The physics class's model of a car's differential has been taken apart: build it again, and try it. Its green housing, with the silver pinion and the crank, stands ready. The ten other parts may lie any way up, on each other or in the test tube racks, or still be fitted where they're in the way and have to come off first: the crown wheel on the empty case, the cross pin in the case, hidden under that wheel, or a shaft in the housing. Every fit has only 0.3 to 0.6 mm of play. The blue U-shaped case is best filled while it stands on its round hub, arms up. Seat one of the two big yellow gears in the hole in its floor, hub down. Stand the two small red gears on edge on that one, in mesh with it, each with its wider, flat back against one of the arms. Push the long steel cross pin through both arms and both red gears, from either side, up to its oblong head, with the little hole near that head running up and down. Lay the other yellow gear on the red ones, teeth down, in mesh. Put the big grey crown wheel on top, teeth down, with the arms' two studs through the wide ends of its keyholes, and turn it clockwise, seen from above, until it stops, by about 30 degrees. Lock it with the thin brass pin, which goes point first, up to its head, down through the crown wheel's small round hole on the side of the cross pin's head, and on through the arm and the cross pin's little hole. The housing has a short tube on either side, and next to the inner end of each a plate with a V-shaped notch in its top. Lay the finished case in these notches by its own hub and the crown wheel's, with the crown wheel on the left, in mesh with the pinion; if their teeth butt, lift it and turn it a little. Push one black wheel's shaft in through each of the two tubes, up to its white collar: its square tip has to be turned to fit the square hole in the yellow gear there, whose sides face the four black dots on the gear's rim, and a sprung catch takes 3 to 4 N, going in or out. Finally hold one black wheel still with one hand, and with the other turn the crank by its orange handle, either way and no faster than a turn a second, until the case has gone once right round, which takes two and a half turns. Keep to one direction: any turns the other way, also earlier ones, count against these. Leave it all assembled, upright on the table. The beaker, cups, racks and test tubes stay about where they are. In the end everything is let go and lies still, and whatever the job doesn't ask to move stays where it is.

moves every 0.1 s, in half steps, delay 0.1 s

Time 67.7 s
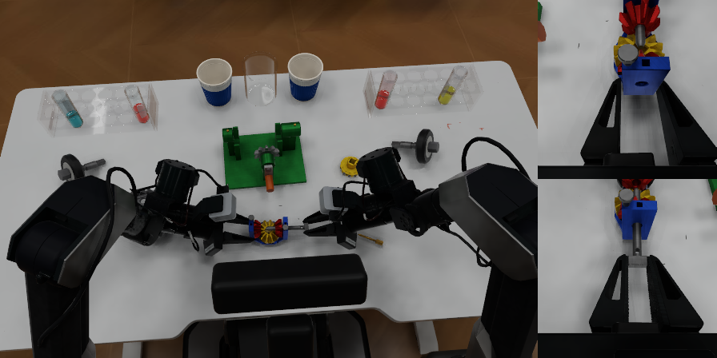C563 R513697326417556498496498600015 L489701325586551502502501400028

R486500495498498500490
R486502495494498500490
R486502495494498500490
R486500495494498500490
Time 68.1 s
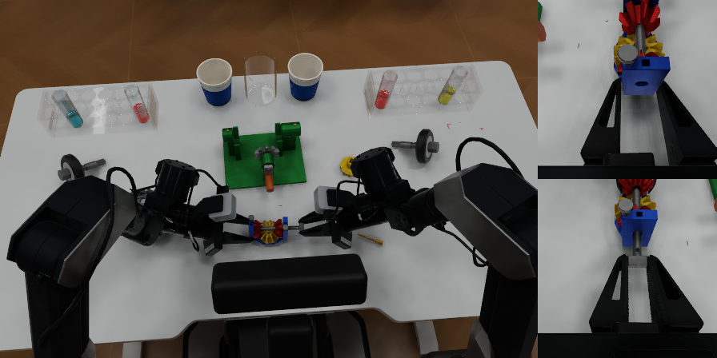C563 R511697326417556497496500600015 L489701325586551502502501400028

R484500497488498499490
R482500497484498499490
R484500497488498499490
R486500495498498500490
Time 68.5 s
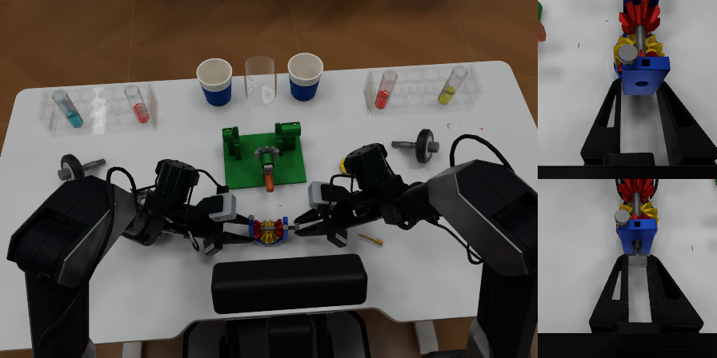C563 R509697326418556493496507600015 L489701325586551502502501400028

R486500495506500500490
R484500495510500501490
R484498495510498501490
R486498495508498501490
